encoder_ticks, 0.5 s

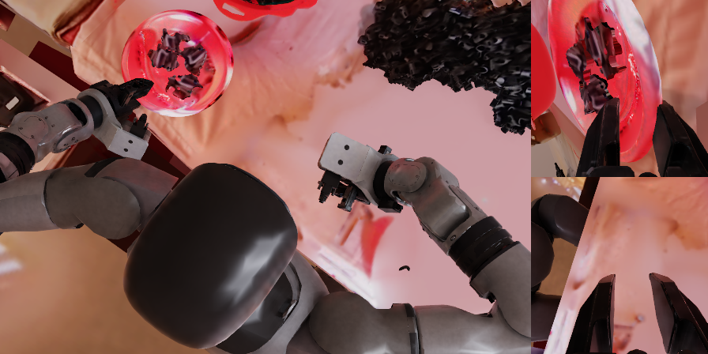R joints -86 -67 84 -31 60 28 33, 180 -16 125, -17 60 -79, 97 25 -2, 25. L joints 50 55 13 -8 45 -21 5, 137 287 18, 73 -15 -66, -65 14 -75, 19. Camera -13 -57 1072, 14 11 -98, 61 -80 0
1071,1289,3009,1691,2728,2368,2420,25,2620,2679,2196,1956,2564,1809,2105,19

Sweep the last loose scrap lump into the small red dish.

1071,1289,3009,1691,2728,2368,2420,24,2731,2680,2272,1916,2551,1781,2127,20
